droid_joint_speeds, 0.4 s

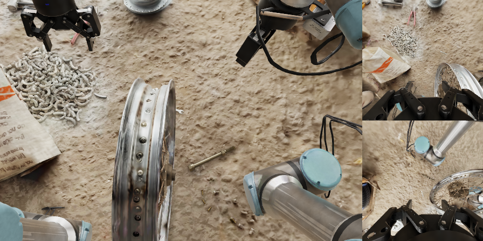R joints 98 -122 85 -62 -83 -33, 201 -222 511, 13 15 -98, -66 75 3, 87. L joints -110 -84 -72 -120 90 -191, 314 159 468, -12 5 -99, -16 -99 -3, 88. Camera -197 7 1051, 44 -9 -90, -19 -98 0

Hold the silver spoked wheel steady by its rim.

[0.90, 0.55, -0.60, 0.27, 0.05, 0.31, 0.00, -0.25, -0.52, 0.68, -0.62, -0.19, -0.09, 0.00]
